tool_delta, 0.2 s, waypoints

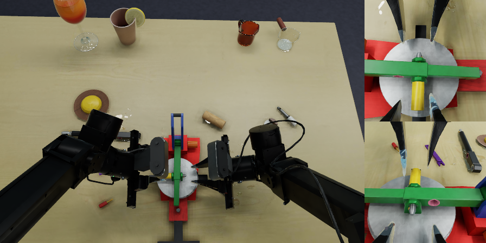R 33 697 187, -94 35 -1, -1 1 100, 32. L -55 679 184, 68 73 1, 2 0 -100, 26. Camera 746, 0 91 42, 100 0 0

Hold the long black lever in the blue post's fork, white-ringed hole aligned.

R507501469502498500501 L491494472499500500508
